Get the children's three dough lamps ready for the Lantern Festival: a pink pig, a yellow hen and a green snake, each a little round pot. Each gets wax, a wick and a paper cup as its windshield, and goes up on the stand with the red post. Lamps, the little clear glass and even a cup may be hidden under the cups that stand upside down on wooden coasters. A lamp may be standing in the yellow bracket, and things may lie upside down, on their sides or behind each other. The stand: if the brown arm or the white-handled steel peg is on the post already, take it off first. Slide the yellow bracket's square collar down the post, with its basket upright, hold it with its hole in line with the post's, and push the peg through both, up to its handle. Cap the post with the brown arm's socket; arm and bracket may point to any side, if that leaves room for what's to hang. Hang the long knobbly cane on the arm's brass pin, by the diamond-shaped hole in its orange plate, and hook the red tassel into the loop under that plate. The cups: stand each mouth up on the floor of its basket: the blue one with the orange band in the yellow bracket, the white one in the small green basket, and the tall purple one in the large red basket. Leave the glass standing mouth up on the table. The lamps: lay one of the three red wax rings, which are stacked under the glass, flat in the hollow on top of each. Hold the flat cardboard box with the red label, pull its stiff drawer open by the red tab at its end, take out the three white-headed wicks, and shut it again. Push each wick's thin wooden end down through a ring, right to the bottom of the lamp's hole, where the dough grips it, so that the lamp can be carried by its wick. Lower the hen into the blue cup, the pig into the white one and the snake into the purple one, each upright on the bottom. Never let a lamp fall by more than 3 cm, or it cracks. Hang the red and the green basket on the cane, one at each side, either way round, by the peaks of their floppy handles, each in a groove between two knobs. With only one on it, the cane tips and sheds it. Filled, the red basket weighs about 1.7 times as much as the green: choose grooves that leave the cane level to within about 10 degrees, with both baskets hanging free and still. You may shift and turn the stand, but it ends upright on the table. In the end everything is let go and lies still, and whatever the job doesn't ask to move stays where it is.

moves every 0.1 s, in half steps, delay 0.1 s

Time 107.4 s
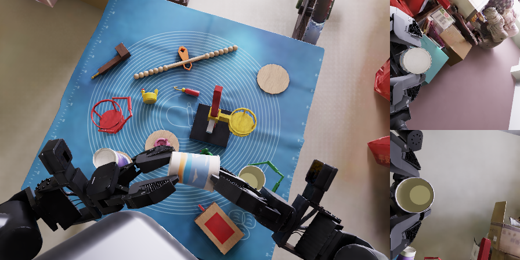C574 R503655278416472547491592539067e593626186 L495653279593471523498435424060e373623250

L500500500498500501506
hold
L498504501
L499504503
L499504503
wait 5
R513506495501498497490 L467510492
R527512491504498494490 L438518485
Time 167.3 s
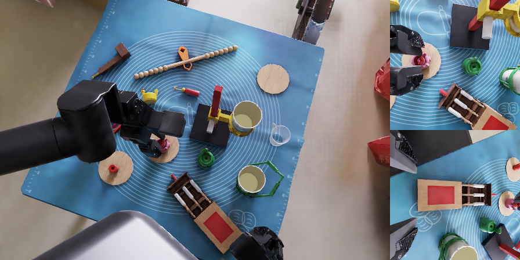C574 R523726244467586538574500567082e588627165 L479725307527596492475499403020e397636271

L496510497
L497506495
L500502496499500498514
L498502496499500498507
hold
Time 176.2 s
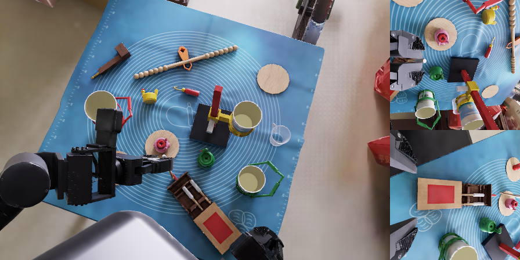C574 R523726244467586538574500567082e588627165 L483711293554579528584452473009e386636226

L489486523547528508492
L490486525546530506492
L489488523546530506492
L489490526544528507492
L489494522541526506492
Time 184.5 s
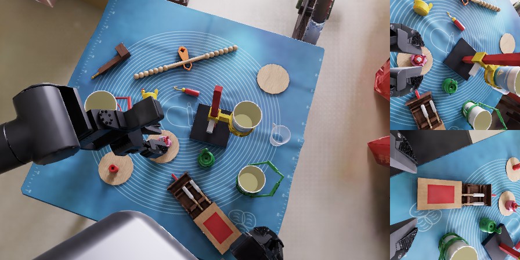C574 R523726244467586538574500567082e588627165 L480715307547587515532499405024e384631261

L497502504
L499502503502500499476
L498502501502500499476
L496504500500500500485
L495504498499500503493
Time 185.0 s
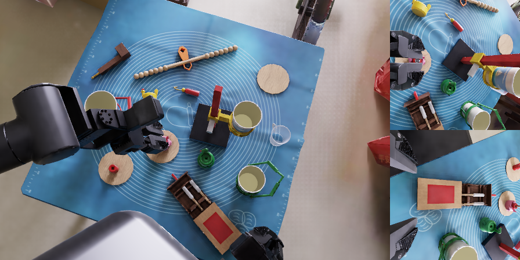C574 R523726244467586538574500567082e588627165 L481715308548586516532500405008e384631261

L495504498499500503493
L495504498501498502493
L497504499
L497506499
L497504499
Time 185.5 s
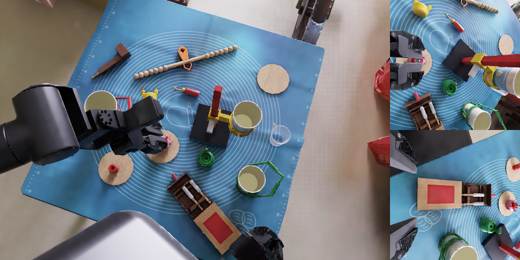C574 R523726244467586538574500567082e588626164 L480715308548586517532500405008e384631261

L497504499
L497504499
L497504499
L497504499
L497504499
R522478500504508503500 L499482498
R545456500508514503500 L500460500
R563444499510518502500 L513450498
R558438499512520505500 L517452498
R549450500509514504500 L544458484
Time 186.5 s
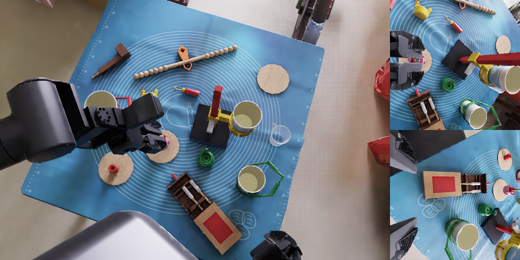C574 R532717244469583546581498558082e593618160 L481708307546587516533500406008e385632261

R535466498505510502500 L563462479
R516482501503506501500 L585462463
R502494499 L596458460
L605454455
L604452458
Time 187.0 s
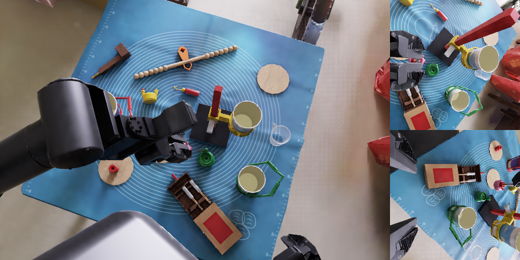C574 R538711244471581551585498553082e597608157 L500699298546587517533501406008e403643263

L600454458
L594456461
L594458459e585504539
L584464462
L568484470
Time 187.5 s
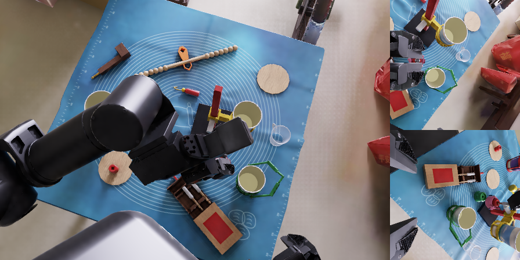C574 R538711244471581551585498553082e597608157 L520690289547587518534501406008e422646269

L560500472e540496513
L549516477e520490521
L542526481
L530528484
L527520486e506490520
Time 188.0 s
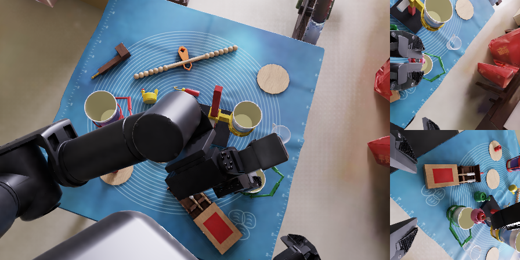C574 R538711244471581551585498553082e597608157 L533692282547587517533500406008e432646271

L513510495e498488521
L501504502
hold
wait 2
L505518504
L507534505
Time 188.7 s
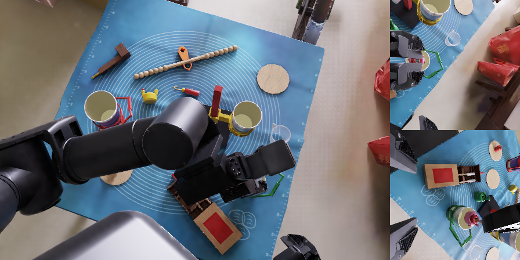C574 R538711244471581551585498553082e597608157 L536695281548586516533500406008e432645274

L500550504
L499556503e483490515
L496552500e485492514
L495544503
L498534501
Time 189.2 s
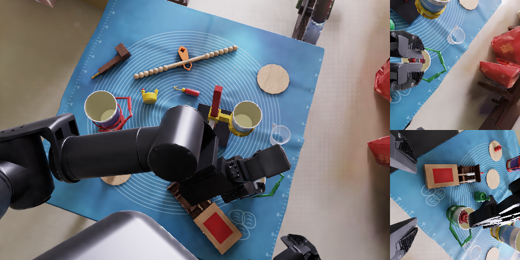C574 R538711244471581551585498553082e597608157 L537706281548586517533500406008e430644275

L498528501
L498516501
L498506501
hold
hold
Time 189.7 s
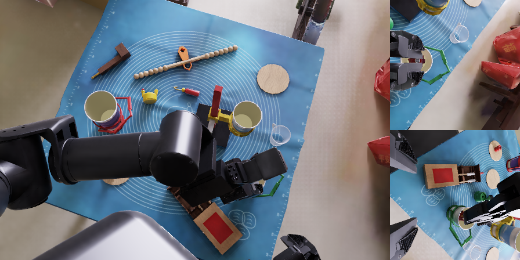C574 R538711244471581551585498553082e597608157 L537711281547587517533500406008e430644275

L499506503
L499514503
L498510501
L498504501
L500500500500500500514
L498500501500500500506
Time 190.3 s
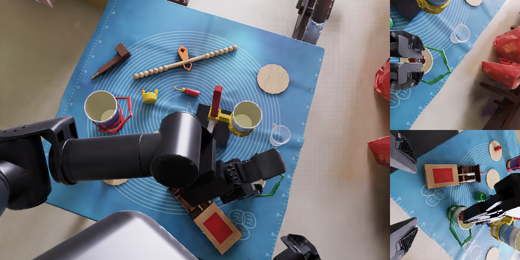C574 R538711244471581551585498553082e597608157 L537713282547586517533500406009e429644275

hold
hold
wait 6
L500478500
L498454501
L482460505501504502500
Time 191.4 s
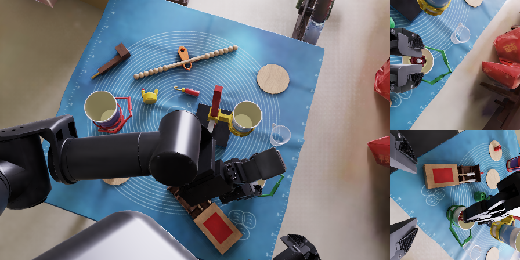C574 R538711244471581551585498553082e597608157 L536710282547587517533500405014e429644276

L467476506501510506500
L428498512502518513500
L405508517504522516500
L386518518504526521500
L385516512501528520500
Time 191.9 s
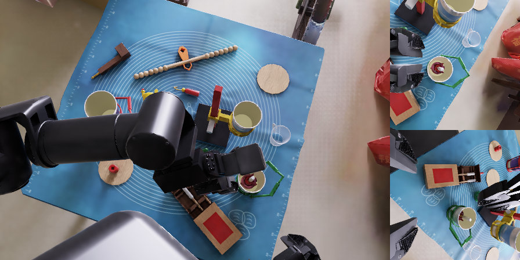C574 R538711244471581551585498553082e597608157 L519708283540591510518503402014e420638282

L380516521504528521522
L381518518504530521522e441430546
L381518518504530521516e444428540
L379516519504528521507
L379516517504528521500
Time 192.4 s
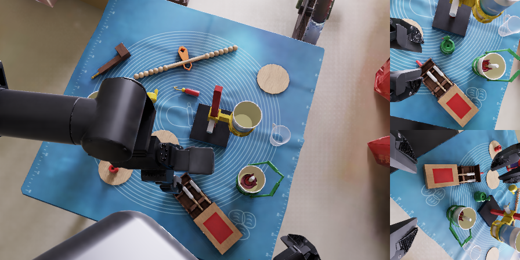C574 R538711244471581551585498553082e597608157 L489712286525597502491505401034e404623292

L379518515502530521500
L382518515502528521500
L385516516504528521500
L401514513505524518500
L415512510503520514500
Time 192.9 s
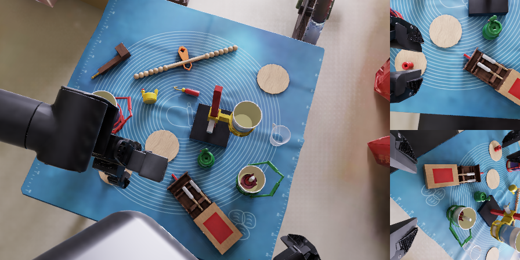C574 R538711244471581551585498553082e597608157 L459717289507600500465502406036e393608295

L440508506500514509500
L454506506500510509500
L479502504500506504500
L495500503
hold
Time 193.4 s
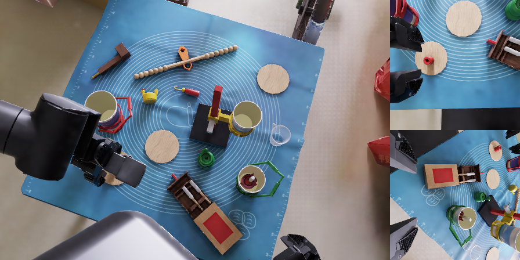C574 R538711244471581551585498553082e597608157 L447718291500600500456500410036e389603294

hold
hold
L500522500
L500544500
L496546497
L495538496
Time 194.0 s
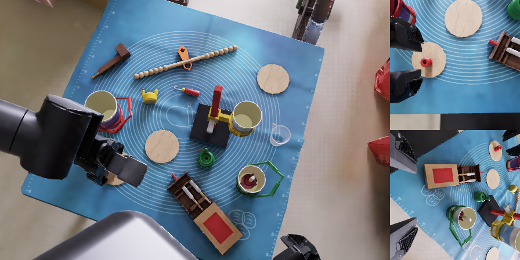C574 R538711244471581551585498553082e597608157 L448723291500600500456500410036e390604294

L499528498
L499524498
L499514498
L499506498
L501502497500500500473
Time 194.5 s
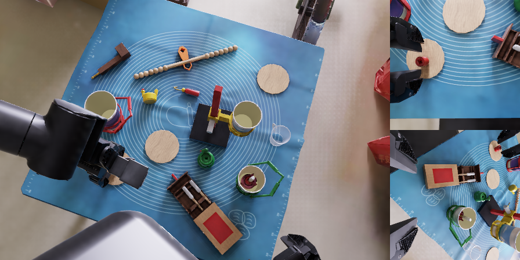C574 R538711244471581551585498553082e597608157 L447729291500600500456500410036e392607294

L499502498500500500473
L499502498500500500480
L502502499500500500490
L502502499500500500490
L499502498500500500490
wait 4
L502480499
L504456500
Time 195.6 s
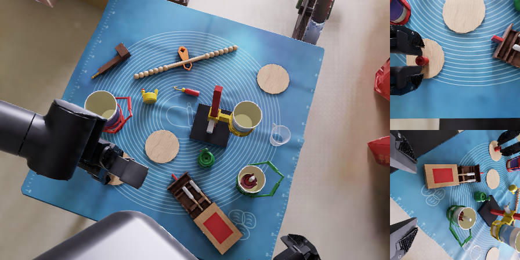C574 R538711244471581551585498553082e597608157 L447728291500600500456500410020e393607295

L530462507502508499490
L556482509502516499490
L594492508500526500490
L615496510500534500490
L628494518503536496490
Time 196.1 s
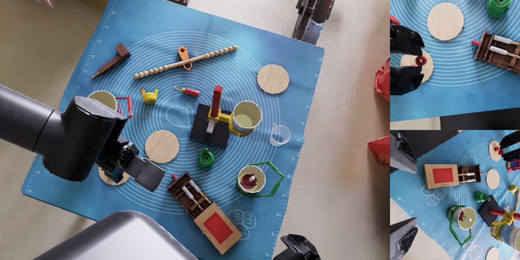C574 R538711244471581551585498553082e597608157 L460722291499600499444499417020e402607300

L625494517502534499490e605514529
L625492521502530499490e605510520
L628490526502526499490
L611488533502520499490
L597488531504514498490
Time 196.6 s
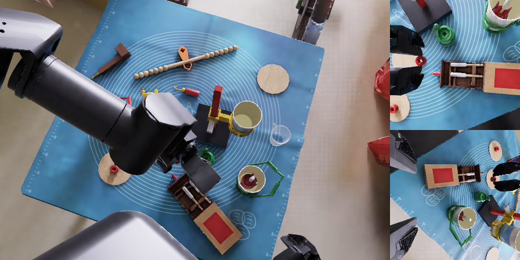C574 R538711244471581551585498553082e597608157 L492720295500600499423499436020e428609307

L569490525502508499490
L556492516502508499490
L526496511
L511498503
hold
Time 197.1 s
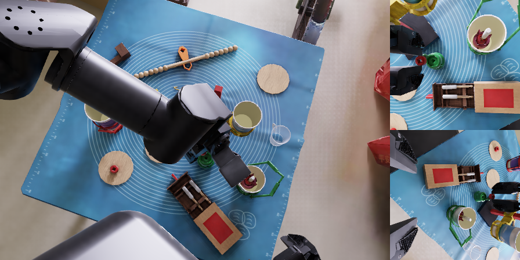C574 R538711244471581551585498553082e597608157 L506718300500600500419500441020e440607308

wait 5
L507508487498500501490
L515516477497500504490
L511522477
L504528482
L495526482
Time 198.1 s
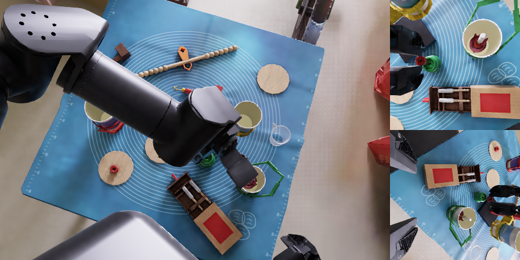C574 R538711244471581551585498553082e597608157 L509719300500600501419500441020e443609307

L488522472495502503490
L489512479
hold
hold
L500506496
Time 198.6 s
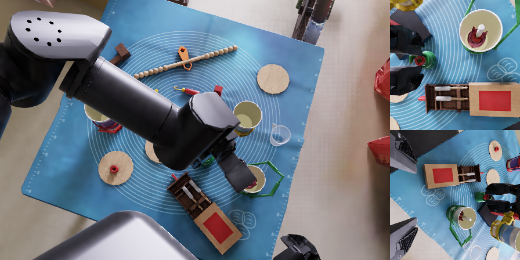C574 R538711244471581551585498553082e597608157 L508723297498600499419498441020e444610306

L500512496
L500510496
L499506498
L499504498500500500514
L499504498500500500507
hold
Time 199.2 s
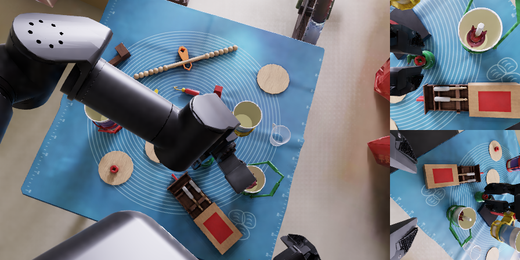C574 R538711244471581551585498553082e597608157 L508724296499600499419498441026e444611305

hold
hold
hold
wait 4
R507496519494496501460 L500470500
R512492537487494502460 L500440500499502498500
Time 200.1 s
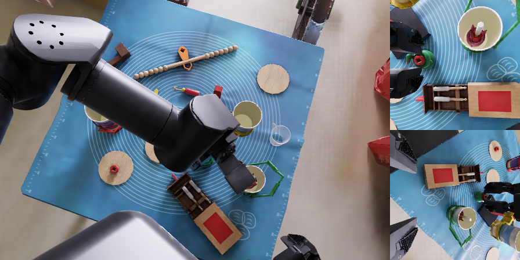C574 R538711243470582549585499553081e597610159 L508723296498600499419498442026e443610306

R490486564487494502460 L488426504494518492500
R461490565484492504460 L474428507491532487500
R431492576480488506465 L454430510489542483500
R419496584475486504477 L449428506486548482500
R409494589474486507487 L444428509486550482500
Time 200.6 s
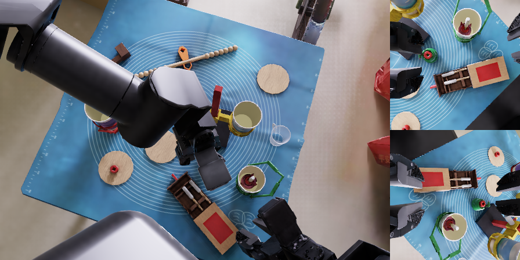C574 R528711256464588529580513559024e590627175 L502707294508599489406504465026e428597311

R413496589473486505495 L448428509487550480500e399454487
R426500579475488504500 L446428509485548480500e411468480
R432500569479488502500 L449430510485548480500
R454514551480490501500 L453428513487548480500
R465524541485492501500 L453428513487548480500
